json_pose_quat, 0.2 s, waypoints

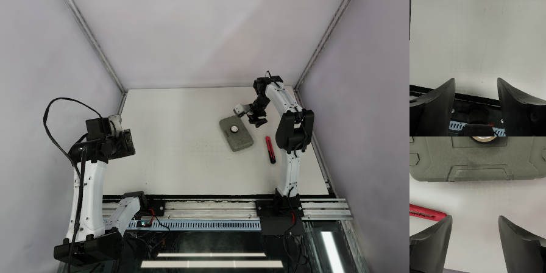R 414 -231 93, -11 28 -95, 95 32 -1, 62. L 194 345 205, 56 12 -82, 21 -98 0, 55. Camera -120 2 851, 51 2 -86, 0 -100 -3
{"right": {"position": [0.414, -0.231, 0.093], "rotation": [0.128, -0.575, -0.804, -0.085], "gripper": 0.062}, "left": {"position": [0.194, 0.345, 0.205], "rotation": [0.030, -0.949, -0.101, -0.296], "gripper": 0.055}}

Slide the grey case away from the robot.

{"right": {"position": [0.411, -0.223, 0.095], "rotation": [0.143, -0.567, -0.805, -0.095]}}
